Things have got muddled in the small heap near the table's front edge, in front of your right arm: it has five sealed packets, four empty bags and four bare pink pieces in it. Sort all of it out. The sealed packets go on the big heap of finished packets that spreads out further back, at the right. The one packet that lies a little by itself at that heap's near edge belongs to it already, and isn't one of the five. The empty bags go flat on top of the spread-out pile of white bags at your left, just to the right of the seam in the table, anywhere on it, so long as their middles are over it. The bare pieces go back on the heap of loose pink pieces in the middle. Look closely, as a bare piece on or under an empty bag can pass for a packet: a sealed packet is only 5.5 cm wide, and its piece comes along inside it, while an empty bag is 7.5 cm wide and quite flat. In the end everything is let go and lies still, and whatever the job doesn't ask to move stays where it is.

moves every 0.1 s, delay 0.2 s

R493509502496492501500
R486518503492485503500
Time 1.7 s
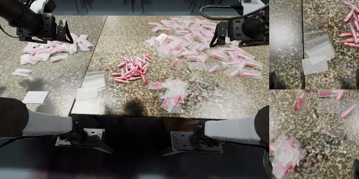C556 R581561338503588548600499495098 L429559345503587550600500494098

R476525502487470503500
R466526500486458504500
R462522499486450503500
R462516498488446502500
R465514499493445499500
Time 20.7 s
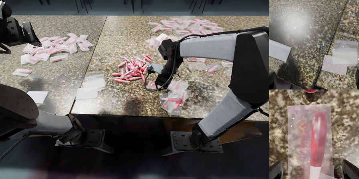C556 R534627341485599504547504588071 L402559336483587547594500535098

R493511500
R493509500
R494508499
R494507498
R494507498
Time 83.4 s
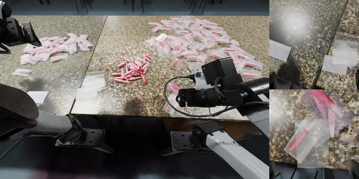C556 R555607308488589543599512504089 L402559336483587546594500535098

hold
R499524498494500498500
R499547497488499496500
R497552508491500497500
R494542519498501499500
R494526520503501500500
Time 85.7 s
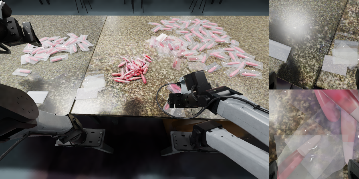C556 R552630317488590542599512504085 L402559336483587546594500535098

R500499501500500500494
R500499501501500500494
R500499501501500500494
R500499500500500500494
R500499500500500500495
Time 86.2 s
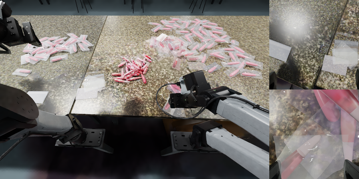C556 R552630317488590541599511504076 L402559336483587546594500535098

R500499501501500500495
R497472510505500501507
R495446519509500502500
R495438516507500502500
R497444507503500501500
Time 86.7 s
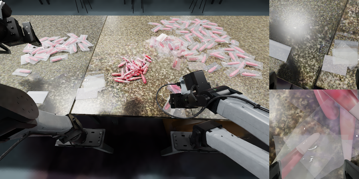C556 R553628316489591541599511504075 L402559336483587546594500535098

R500467496498500500500
R500477498499500500500
R499485500
R498488503
R498489504
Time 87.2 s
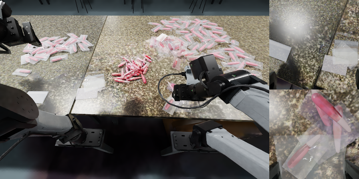C556 R553613317489591541599510503075 L402559336483587546594500535098

R498490504
R498490503
R498491503
R498492503
R499496502
hold
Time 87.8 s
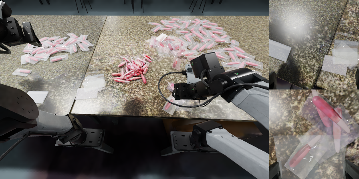C556 R552611317489590542599511504075 L402559336483587546594500535098

hold
hold
R475502502497491499500
R450504504495483497500
R432503513497482497500
R430500522502486498500
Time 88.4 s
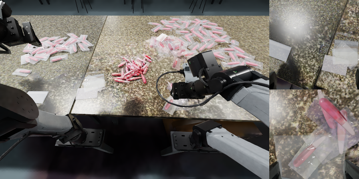C556 R544611318485591538598510515075 L402559336483587546594500535098

R428496527505486499500
R427495528506483500500
R424495529506478500500
R422496528506474500500
R418496526506469500500
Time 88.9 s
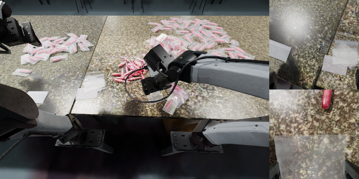C556 R511610329477591535591508541075 L402559336483587546594500535098

R415496524506465500500
R412496522506463501500
R410495521507463502500
R408495520507464503500
R408496519507465503500
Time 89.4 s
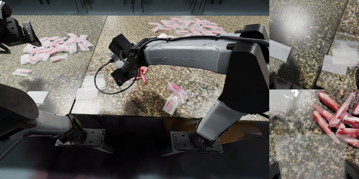C556 R475608342463587532569503573075 L402559336483587546594500535098

R410502517506470503500
R412509516505474503500
R430524510502483500500
R447537506499490498500
R473543500496495495500
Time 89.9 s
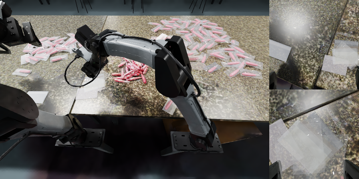C556 R441608351451584524543499590075 L402559336483587546594500535098

R489544498495497494500
R496530499497498496500
R493516502
R494507501500498501520
R496506500499498500520
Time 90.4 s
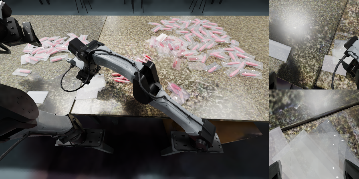C556 R431622352456588519538499592075 L402559336483587546594500535098

R499509498498498499511
R499511498498498498500
R500512497498498498500
R499512498498498498500
R499510498
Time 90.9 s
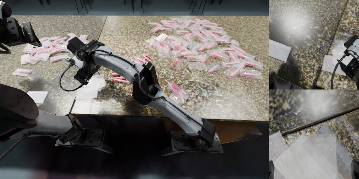C556 R430621352454587520538499592094 L402559336483587546594500535098

R499506498
R499501498
hold
hold
hold
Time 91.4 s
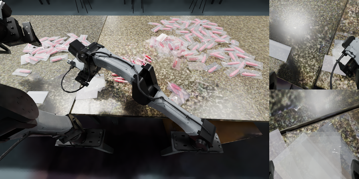C556 R430624352455587518537500593094 L402559336483587546594500535098

hold
R505488497
R510477494
R522461489501502501500
R520457491502502504500
R535437484503504504500
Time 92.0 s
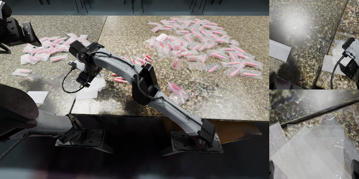C556 R433626350459590515537501593094 L402559336483587546594500535098

R552444481503514505500
R569463477502523503500
R581479476500534501500
R583489478499540500500
R583493479500547501492
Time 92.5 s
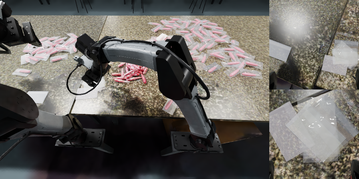C556 R450612341457588521546501589094 L402559336483587546594500535098

R583493480501551502492
R583491481502554503492
R583491483504556504500
R585493483504558504493
R586495483505558504495
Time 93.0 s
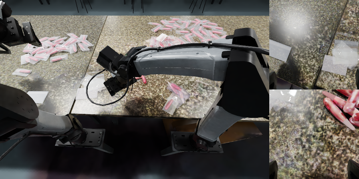C556 R482611328476590536584501554085 L402559336483587546594500535098

R586495483506557505494
R585495482507556506495
R583496482508552506493
R581497481509549505495
R574498484509541505500
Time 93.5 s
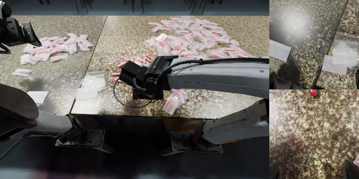C556 R516610317505590542600499492074 L402559336483587546594500535098

R566499486509535504500
R551500492508525503500
R539501495507518501500
R525501499505512500500
R518501502505508499500
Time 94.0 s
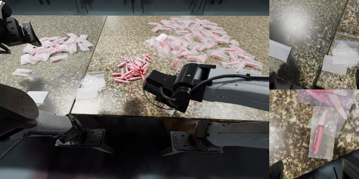C556 R539609308518589541588504452071 L402559336483587546594500535098

R513502503504506498500
R513502503504504498500
R512502503504504497500
R512502502504504497500
R509500503503503498500
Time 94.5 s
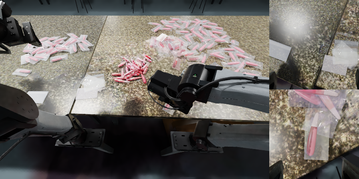C556 R542610308519589541585506447071 L402559336483587546594500535098

R506500502502502499500
R504500501
hold
hold
hold
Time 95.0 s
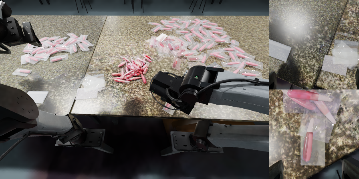C556 R545610309522587543583506445071 L402559336483587546594500535098

hold
R507521495496501495500
R515541491492501489500
R509550496493501492500
R499547502496500497500
R493534505499499501500
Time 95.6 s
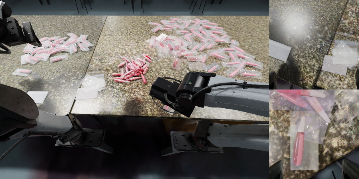C556 R548618307528587539583499444071 L402559336483587546594500535098

R494525504499498501500
R496517503
R498513502
R499511501
R499510500
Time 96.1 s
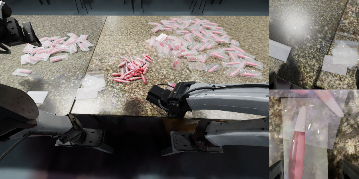C556 R546631310528587540582500443071 L402559336483587546594500535098

R498508500499498501500
R496507501
R496505501
R497503500
R498503499
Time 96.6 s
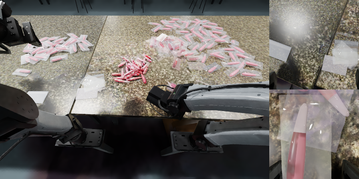C556 R546633310527587540582501443071 L402559336483587546594500535098

R497502500
R498502500
R497502500498498500495
R497502499499498501495
R497502499499498501494
R499501499499499501494
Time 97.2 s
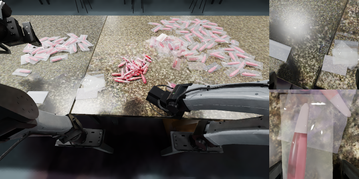C556 R546633311527588540583500444067 L402559336483587546594500535098

R500501499499499500494
R500500499500500500494
R500500499500500500494
R500500500500500500494
R500500500500501500494
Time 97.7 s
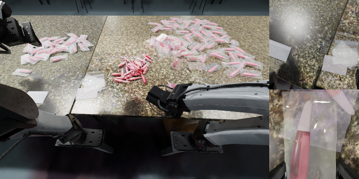C556 R545634310526588539583500445058 L402559336483587546594500535098

R500500500500500500494
R500500500500500500495
R500500500500500500495
R489473508504501505507
R479445516507501510500
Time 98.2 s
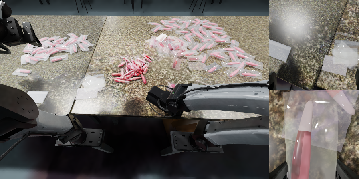C556 R545634310526588539583500445055 L402559336483587546594500535098

R481433514506501509500
R492436507503500504500
R504458499499500499500
R502471500500500499500
R499482502
